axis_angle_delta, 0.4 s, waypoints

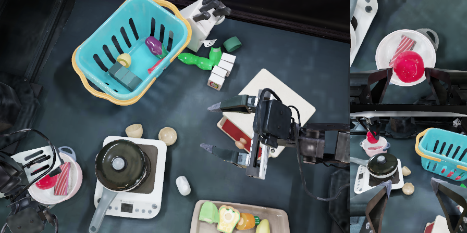R 37 -56 202, 0 93 -38, 100 2 5, 62. L -119 262 92, 0 1 -100, -66 75 1, 51. Camera -102 -25 706, 27 7 -96, 24 -97 0

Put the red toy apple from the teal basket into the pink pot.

right position: 0.0 0.0 0.0
left position: 0.2 0.1 -1.4; rotation: 0.91 -0.38 -0.18 0.4; gripper: 1.0
